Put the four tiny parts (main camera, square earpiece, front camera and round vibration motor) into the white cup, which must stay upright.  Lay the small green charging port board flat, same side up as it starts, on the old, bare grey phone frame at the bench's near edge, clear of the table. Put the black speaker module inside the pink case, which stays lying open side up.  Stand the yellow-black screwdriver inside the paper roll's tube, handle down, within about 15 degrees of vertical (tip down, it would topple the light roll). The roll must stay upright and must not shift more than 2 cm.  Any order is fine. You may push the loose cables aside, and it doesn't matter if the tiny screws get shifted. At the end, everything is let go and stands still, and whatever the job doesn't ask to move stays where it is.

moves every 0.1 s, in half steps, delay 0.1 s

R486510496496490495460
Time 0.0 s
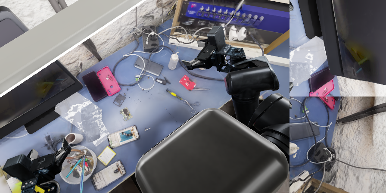C574 R545654346436557552563499578107e604650251 L413656254475557578595498532107e477648159

R471518489494478491460
R462524488492470486460
R458528488492468483460
R455528489493468484460
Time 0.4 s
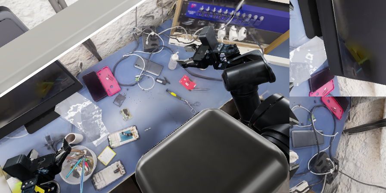C574 R538659343433565536547500588056e609648260 L413656254475557578595498532107e477648159

R455528489493466484466
R455530489495466482481
R456528491497466482492
R455526489497466482500
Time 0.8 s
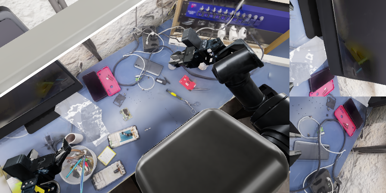C574 R529665339435574516524500597022e613643275 L413656254475557578595498532107e477648159

R457526490497466482500
R454526490499466483500
R456526491502466482500
R456526491502466482500
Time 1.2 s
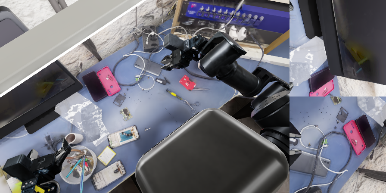C574 R519672336445583498496500600022e611637291 L413656254475557578595498532107e477648159

R457526494503466480500
R457524494504468482500
R455522493506468483500
R455524493508466484500
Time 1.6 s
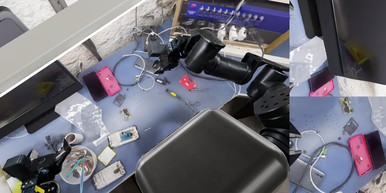C574 R511678333456589488475500597022e604633302 L413656254475557578595498532107e477648159

R455524493508466484500
R453524492508466484500
R451524491510466485500
R453524492510468485500
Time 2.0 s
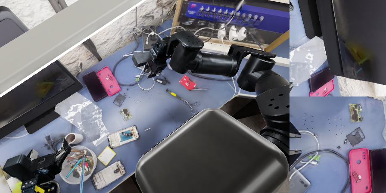C574 R502684331473595484449500586022e592629310 L413656254475557578595498532107e477648159

R451524491510468485500
R451524491511466486500
R453524489513466487500
R454526490512468489500
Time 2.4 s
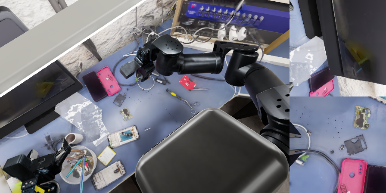C574 R492690328486598487430500571022e580628314 L413656254475557578595498532107e477648159

R453526489512468489500
R472514496507480493500
R473512495508482495500
R473516497511480493500
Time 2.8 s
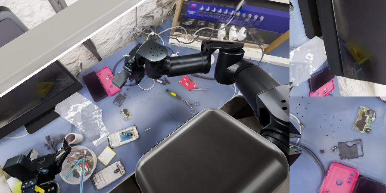C574 R486694327494599492419499559022e571627314 L413656254475557578595498532107e477648159

R471516489509480494500
R482508496505490496500
R487506499505492496500
R485508498505490496500
